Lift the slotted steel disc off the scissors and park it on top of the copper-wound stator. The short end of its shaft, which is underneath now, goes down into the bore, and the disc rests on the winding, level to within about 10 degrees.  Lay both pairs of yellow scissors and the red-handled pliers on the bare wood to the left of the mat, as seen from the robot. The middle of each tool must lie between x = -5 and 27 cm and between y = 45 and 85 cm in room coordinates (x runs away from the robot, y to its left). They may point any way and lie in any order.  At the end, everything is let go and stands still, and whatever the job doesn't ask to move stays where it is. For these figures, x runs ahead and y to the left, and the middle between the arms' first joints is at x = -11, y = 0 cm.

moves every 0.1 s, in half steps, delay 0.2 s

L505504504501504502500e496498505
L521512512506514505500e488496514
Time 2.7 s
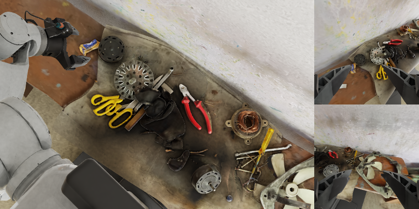C578 R597768212527560575593503464080e509701145 L453765351552582524541500409079e412720258

L543524518514526509500e476492528
L566536518521538512500e467486539
L580550507522548513500e460480550
L587562490522554513500e456472558
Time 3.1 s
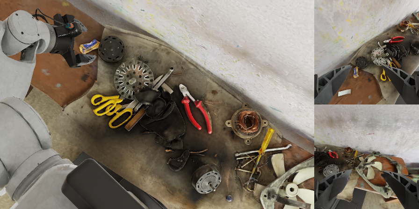C578 R597768212527560575593503464080e509701145 L461769356552582524525512404079e408718264

L586572468521556512500e455468561
L572580446517556510500e457462559
L555582429512552506500e461460559
L531580422508544504500e467460552
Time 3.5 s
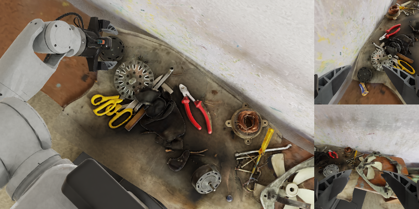C578 R597768212527560575593503464080e509701145 L479781352554582518486530406079e400712275

L510570423504536505500e474466542
L497556435501528504500e481472532
L493534460500516503500e490482520
L494516482498506501500e496492508
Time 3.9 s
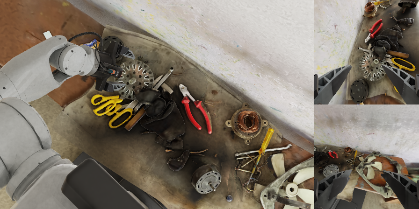C578 R597768212527560575593503464080e509701145 L484794338557582507461535415079e395706284

L496504495
L497502500
hold
hold
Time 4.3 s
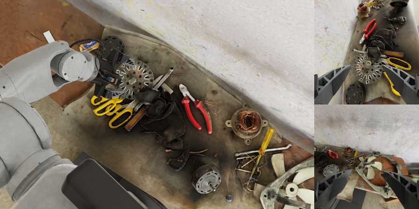C578 R597768212527560575593503464080e509701145 L483796336556582505459534415079e394705286

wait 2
L501510502500500500490
L504520502500500500490
L508524504500500500484
L511522504499500498489
L511522504499500498484
L511522504500500500488
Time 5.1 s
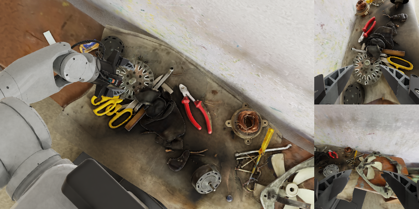C578 R597768212527560575593503464080e509701145 L484800336556582505458533415060e396707286

L512522503500500500484
L512522503499500498489
L511522502499498498487
L511522502500498500492
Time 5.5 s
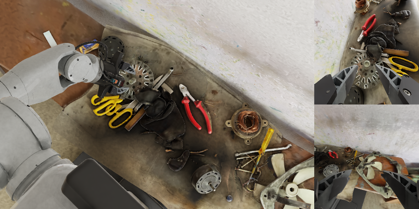C578 R597768212527560575593503464080e509701145 L485805337556583504458533415039e399709287

L510512500500500500466
L506502501500500500469
L503500500500500500483
L503500500500500500485
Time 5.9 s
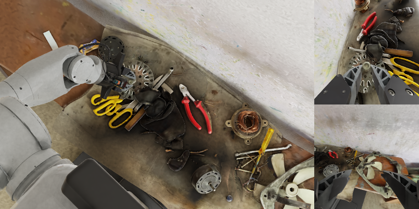C578 R597768212527560575593503464080e509701145 L486808337556583505459533415016e401711287

L503500500500500500485
L503500500500500500485
L501488502
L498478504499500498490
L496470511494502499490
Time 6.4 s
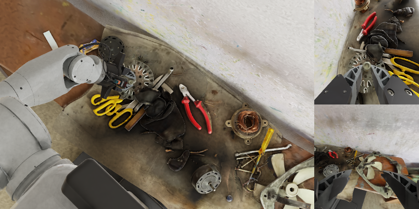C578 R597768212527560575593503464080e509701145 L486808337555583505459532415016e401711288

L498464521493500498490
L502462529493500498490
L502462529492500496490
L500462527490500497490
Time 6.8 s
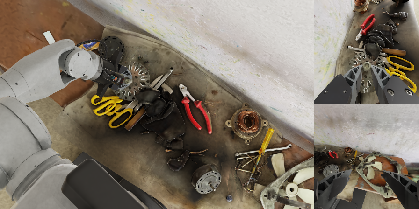C578 R597768212527560575593503464080e509701145 L483804338554584498458525413016e400709289

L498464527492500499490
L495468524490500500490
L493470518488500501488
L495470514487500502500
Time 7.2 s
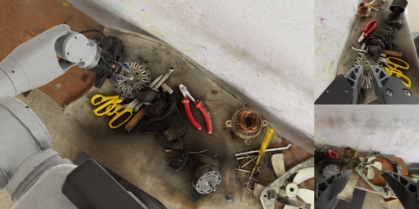C578 R597768212527560575593503464080e509701145 L483798341555583491458518411000e400707293

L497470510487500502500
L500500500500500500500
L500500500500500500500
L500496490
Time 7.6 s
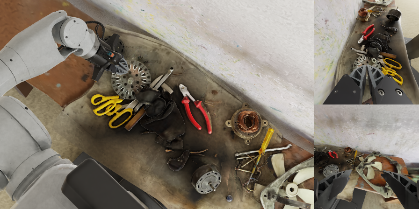C578 R597768212527560575593503464080e509701145 L482794343554583487458513410000e401706296

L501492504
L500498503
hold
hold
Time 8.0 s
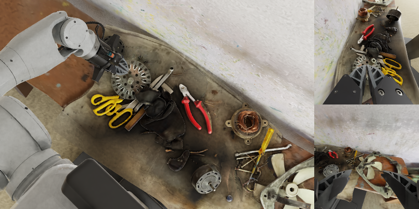C578 R597768212527560575593503464080e509701145 L482794341554583484458510410000e400706295

L498504497516500501525
L494512489531500504525
L496518475529500506540
L500518473527500502527
L504522479516502501511
L506524481506502501500
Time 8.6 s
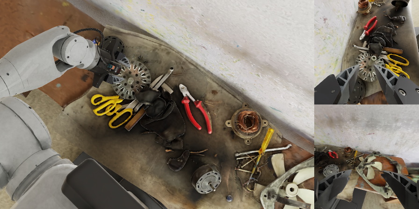C578 R597768212527560575593503464080e509701145 L481797341551586504458529414048e396705291

L509524496
L509526498
L510526500500500500495
L510526500500500500495
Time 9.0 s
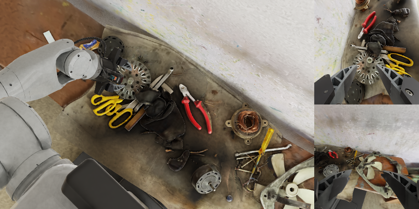C578 R597768212527560575593503464080e509701145 L482802339551586506457531415048e397707288

L507514500
L504512499500500500495
L507516500502500499495
L509516498
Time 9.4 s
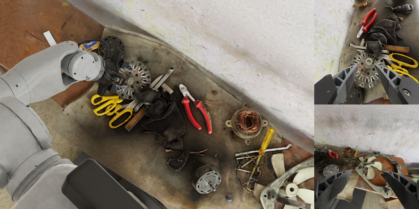C578 R597768212527560575593503464080e509701145 L483805339551586506457531415041e400709288

L506516498499500498492
L507516500500500500492
L507516500500500500495
L506508498
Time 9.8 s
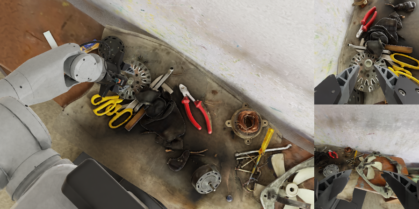C578 R597768212527560575593503464080e509701145 L484809339551586506457532415032e401711288

L503504500500500500470
L503502500500500500470
L503500500500500500484
L502500499500498500485
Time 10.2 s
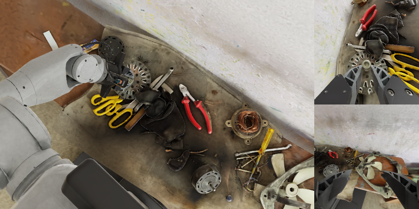C578 R597768212527560575593503464080e509701145 L485810339551586506457531415016e402711288

L502500499500498500485
hold
hold
L498492501
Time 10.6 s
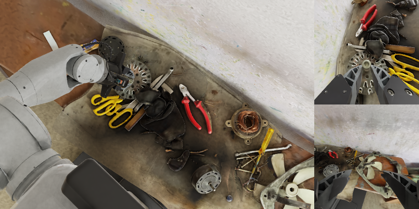C578 R597768212527560575593503464080e509701145 L485810339551586506458531415016e402711288

L498482504
L498476507497502500490
L502470513498502497490
L502470519496500495490
L497474520493500498490
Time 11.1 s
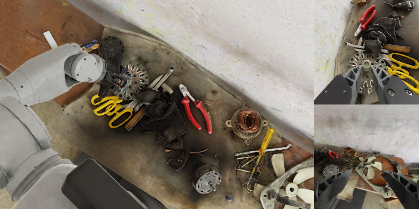C578 R597768212527560575593503464080e509701145 L483808338550586504457529414016e401710289

L495486514
L498494511
L499498506
L499498506
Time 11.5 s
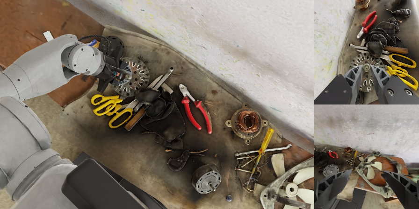C578 R597768212527560575593503464080e509701145 L483805340551586501457526413016e401709291

L499498506
L499498506
L498498504
hold
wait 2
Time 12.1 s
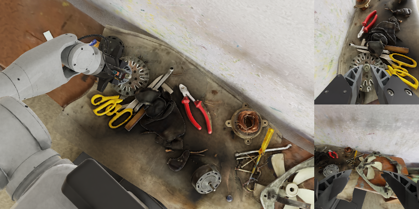C578 R597768212527560575593503464080e509701145 L483805341551586501457526413016e401709291

hold
L503498500502500499507
hold
hold
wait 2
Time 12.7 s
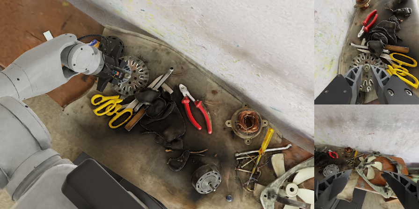C578 R597768212527560575593503464080e509701145 L483805341551586502458527413016e401709291

L503504500
L502510503
L500514503
L497516502
L493520500
L490522500
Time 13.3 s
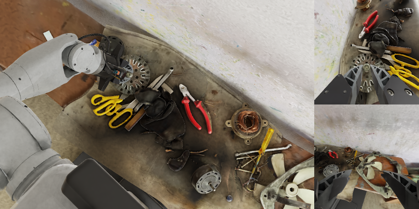C578 R597768212527560575593503464080e509701145 L485805342553585502458528414016e402710291

L486524498
L485524496
L483524498496498505500
L483524498496498505500
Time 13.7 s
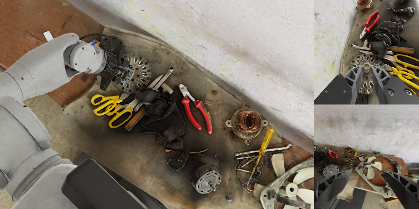C578 R597768212527560575593503464080e509701145 L485806343554584502458529414016e403711291

L482524496498498507500
L482526496498498507500
L481524494498498507500
L481524494
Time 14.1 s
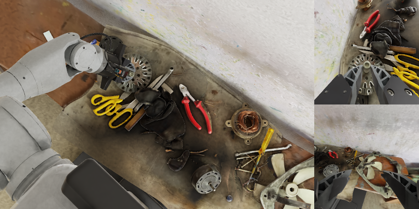C578 R597768212527560575593503464080e509701145 L486807344554584502458529414016e404711292

L481526494
L481528494
L482526493
L481526492
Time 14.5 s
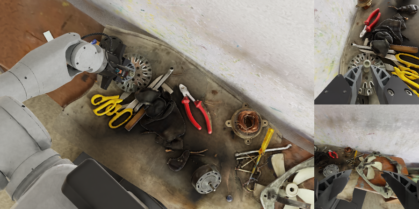C578 R597768212527560575593503464080e509701145 L486808344553585502458529414016e405712292

L481526492
L481524492496498505500
L480520490496498505500
L480520490496498505500
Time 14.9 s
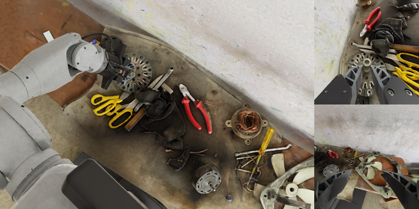C578 R597768212527560575593503464080e509701145 L486809345554584502458529414016e406712292

L480520490498500507500
L480520490498500507500
L480520490498498507500
L480520490496498505500
L480520490496498505500
L480520490498498507500
L480520490498498507500
L480520490498500507500
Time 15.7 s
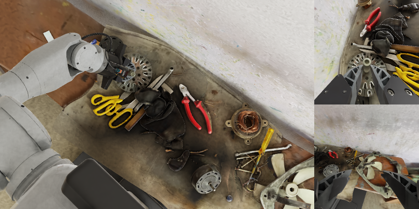C578 R597768212527560575593503464080e509701145 L486809345554584502458529414016e406712292

L480520490496500505500
L480520490496500505500
L479520488498498507500
L479520488498498507500
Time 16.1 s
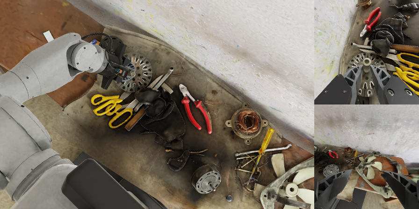C578 R597768212527560575593503464080e509701145 L486809345554584502458530414016e406712292

L479520488498498507500
L480518490496500505500
L480518490495500506500
L480520490496500508500
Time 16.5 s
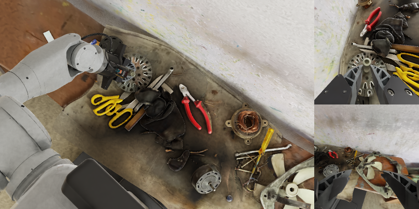C578 R597768212527560575593503464080e509701145 L486809345554584503458530414016e406712292

L482520489498498507500
L482518489498498507500
L480518487496500505500
L480518487496500505500
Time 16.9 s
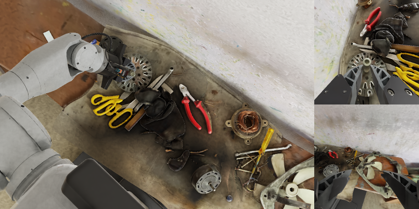C578 R597768212527560575593503464080e509701145 L486809345554584503458529414016e406712292

L482518489496500505500
L482518489496500505500
L482518489496500505500
L482518489498498507500
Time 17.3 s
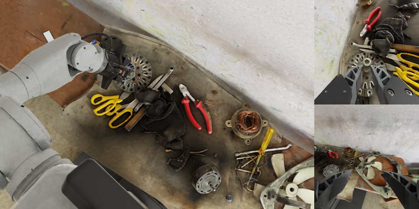C578 R597768212527560575593503464080e509701145 L486809345554584503458529414016e406712292

L482518489498498507500
L484516489
L486514488
L486514488
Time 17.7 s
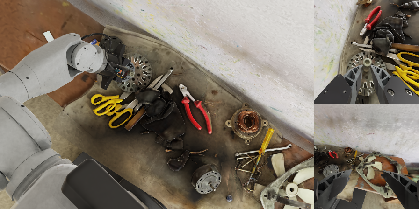C578 R597768212527560575593503464080e509701145 L485810345553585503459529414016e406712292

L491508492497502502490
L496504495498502501490
L500498497500502500490
L506494501500502497490
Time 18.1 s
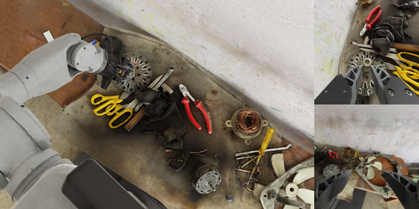C578 R597768212527560575593503464080e509701145 L485810345553585503458529414016e406712292

L504494502
L504496502
L502488506
L500482507
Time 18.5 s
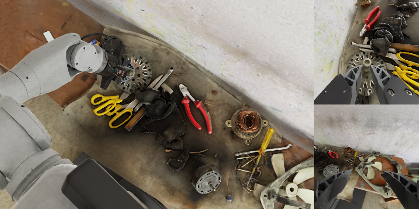C578 R597768212527560575593503464080e509701145 L485810345553584502458529414016e405712292

L502476509
L504474509
L504474509
L503474508
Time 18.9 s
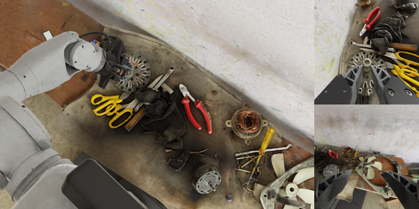C578 R597768212527560575593503464080e509701145 L484807345553585502457529414016e404711292

L506480508
L508488507
L508492504
L508492504
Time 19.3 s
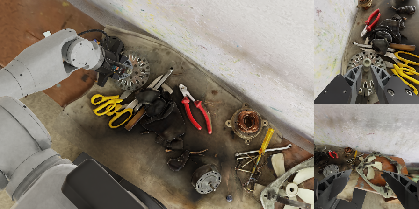C578 R597768212527560575593503464080e509701145 L484805345553585502457529414016e403710293

L508492504
L508492504
L506492505
L505494504
L502496503
L502498503
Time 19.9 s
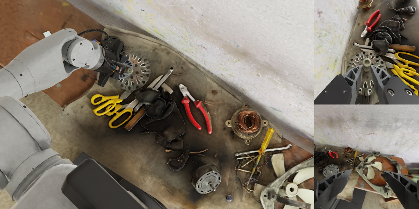C578 R597768212527560575593503464080e509701145 L484805346554584502458529414016e403710293

hold
hold
hold
hold
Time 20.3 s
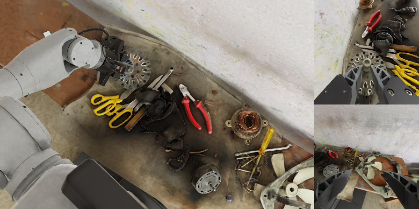C578 R597768212527560575593503464080e509701145 L485804346554584502458530414016e403710293

L499490498
L499480498498500501490
L500472497494500499490
L502472499492500499490
L500474500489500498490
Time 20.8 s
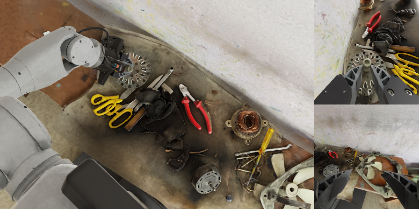C578 R597768212527560575593503464080e509701145 L485801346554584501458528414016e402709293

L500474500486500498490
L502472503486500498490
L500474503486500498490
L500474503488500497490
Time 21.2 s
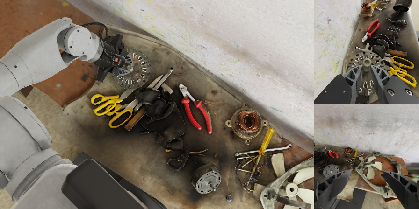C578 R597768212527560575593503464080e509701145 L485796345555583492458520411016e401708295

L500474503487500500490
L500474503486500498490
L500472503486500498490
L497474502486500498490
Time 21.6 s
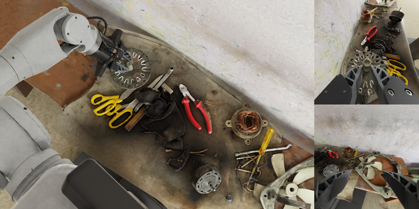C578 R597768212527560575593503464080e509701145 L485790345557581484458511410016e402707298

L500474503486500498490
L500474503486500498490
L498474501486500498490
L498484501492500499490
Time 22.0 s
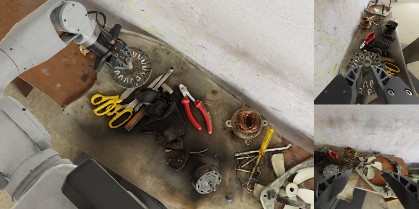C578 R597768212527560575593503464080e509701145 L485785345558578475458503409016e403706301

L498496501
hold
hold
hold
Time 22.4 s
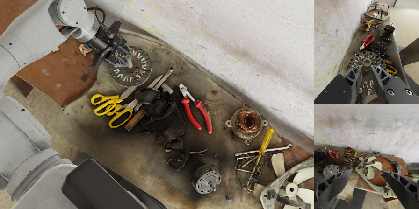C578 R597768212527560575593503464080e509701145 L485783345558577473458500409016e404706302

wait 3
L510502497e503502500
L536504491496496495490e511508502
L571508482493490490490e524518502
L604512470489488486490e539526506
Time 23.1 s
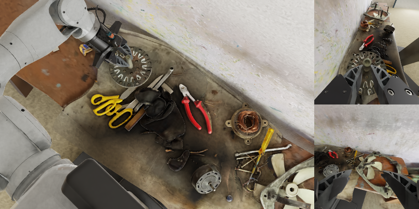C578 R597768212527560575593503464080e509701145 L487783345559576473459500409016e406707302

L633512461485488484490e554530509
L654510452484486485490e567532513
L669506442485488486490e576530515
L673502431484490489490e586524518
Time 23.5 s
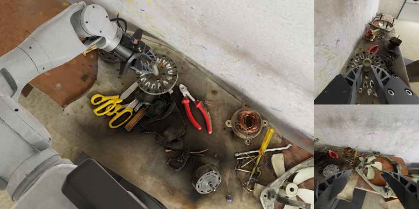C578 R597768212527560575593503464080e509701145 L512785339570567474470494405016e415711304

L676500421486494495490e596518521
L668498417490498500490e602510524
L655494414497500502490e605502524
L638496417503504508490e602492524
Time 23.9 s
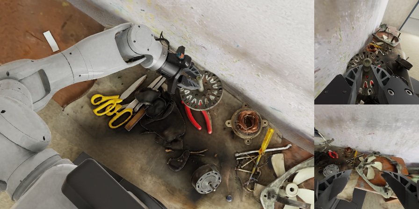C578 R597768212527560575593503464080e509701145 L547786325574561473477486404016e433715308

L616498421508508511490e601484522
L598498434514508512490e594478520
L577498450518508514490e584474515
L560498463520508513490e573474511
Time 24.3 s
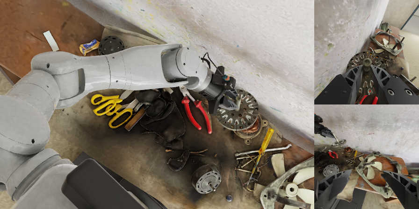C578 R597768212527560575593503464080e509701145 L570787311569568476478488403016e452713312

L545496474519506508490e559476509
L531498484516504505490e542480506
L518498491511504504490e527488502
L511496494506504501490e514494499
